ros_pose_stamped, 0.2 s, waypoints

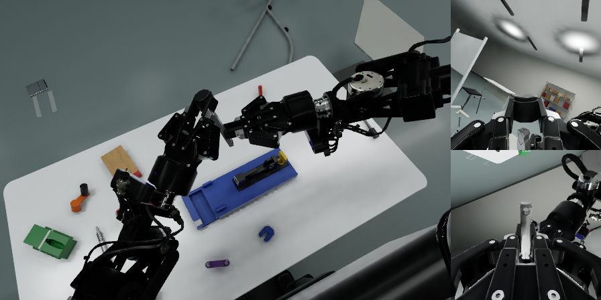R 397 24 335, 27 95 -19, -91 31 29, 14. L 429 59 411, 58 -73 34, -79 -42 45, 32. Camera 136 167 847, 40 -20 -89, -45 -89 0
right_pose: {position: {x: 0.3974, y: 0.0240, z: 0.3350}, orientation: {x: -0.368, y: 0.676, z: 0.456, w: 0.447}}
right_gripper: {position: 0.0137}
left_pose: {position: {x: 0.4289, y: 0.0589, z: 0.4105}, orientation: {x: 0.561, y: -0.115, z: 0.629, w: 0.526}}
left_gripper: {position: 0.0323}

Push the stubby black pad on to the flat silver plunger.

right_pose: {position: {x: 0.3974, y: 0.0239, z: 0.3350}, orientation: {x: -0.368, y: 0.675, z: 0.456, w: 0.448}}
right_gripper: {position: 0.0000}
left_pose: {position: {x: 0.4264, y: 0.0585, z: 0.4023}, orientation: {x: 0.562, y: -0.112, z: 0.631, w: 0.523}}
left_gripper: {position: 0.0000}
